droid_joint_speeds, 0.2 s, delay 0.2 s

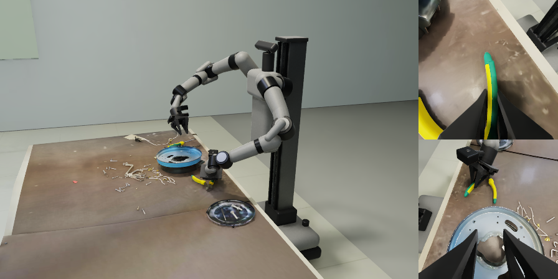R joints -48 60 -55 -109 28 9 -60, 410 -67 196, -12 71 -69, 99 16 0, 33. L joints -17 57 -40 -99 -1 -20 -75, 321 131 15, -37 -58 -72, -86 51 2, 13. Camera 923 1697 825, -33 -88 -34, -94 35 0

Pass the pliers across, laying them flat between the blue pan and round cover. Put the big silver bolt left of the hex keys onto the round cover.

[0.00, 0.00, 0.00, 0.00, 0.00, 0.00, 0.00, 0.62, 0.00, -0.01, 0.00, 0.01, 0.00, 0.00, 0.00, 1.00]
